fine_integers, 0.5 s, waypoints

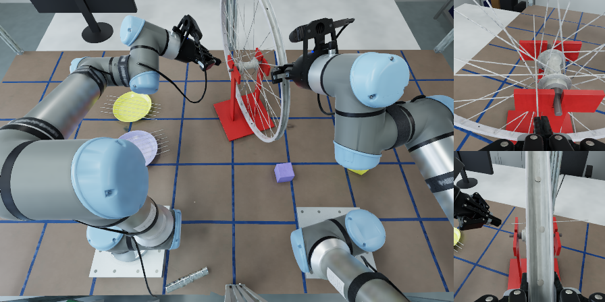R 358 -116 491, 72 26 -64, 35 -94 0, 24. L 544 63 347, 28 -73 -62, -93 -36 0, 4. Camera -114 24 942, 46 0 -89, 0 -100 0
35794,-11565,49124,-26784,-4818,-12503,2428,54418,6323,34662,20213,-13841,9854,371

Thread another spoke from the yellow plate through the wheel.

35812,-11594,49048,-26782,-4831,-12493,18,54535,6348,37409,20131,-13780,9951,1871
